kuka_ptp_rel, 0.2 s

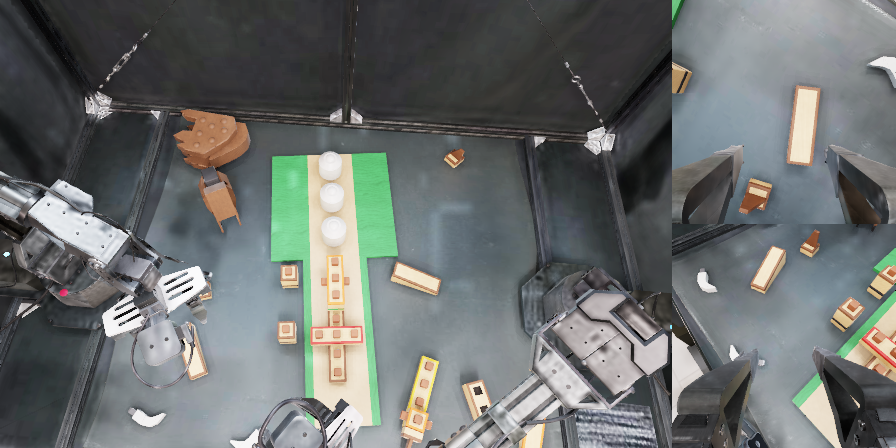R joints 42 35 -16 -59 68 99, -230 56 127, 48 66 -58, 81 -58 0, 47. L joints -18 -25 46 -8 55 40, -110 235 127, -21 -18 -96, -56 83 -3, 58. Camera -260 -17 867, 44 2 -90, 8 -100 1

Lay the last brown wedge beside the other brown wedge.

R: GRIP(47.9)
L: PTP_REL {A1 0.76, A2 -0.41, A3 2.29, A4 -1.01, A5 -1.37, A6 2.98}
L: GRIP(58.7)
